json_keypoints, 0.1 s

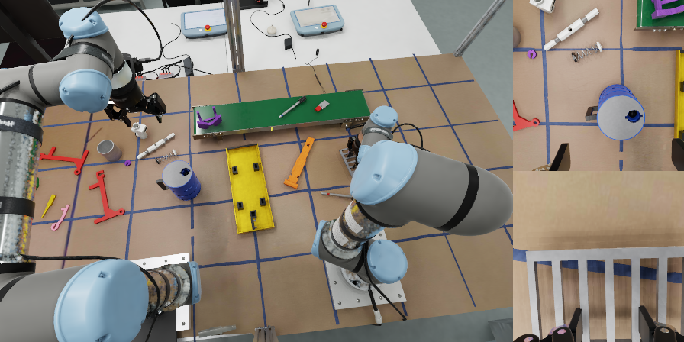R 414 -451 35, -1 0 -100, -99 -15 1, 50. L 453 280 388, 1 2 -100, 4 -100 -2, 87. Camera -36 -11 1019, 42 -3 -91, -11 -99 -2
{"right": {"points": [414.6, -450.7, 155.0, 448.6, -445.5, 34.8, 379.0, -456.4, 35.3]}, "left": {"points": [452.6, 277.4, 507.7, 455.8, 226.5, 386.6, 451.2, 333.4, 388.9]}}

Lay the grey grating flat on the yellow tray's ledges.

{"right": {"points": [415.3, -451.4, 161.9, 429.8, -449.6, 41.9, 400.0, -454.3, 42.0]}}
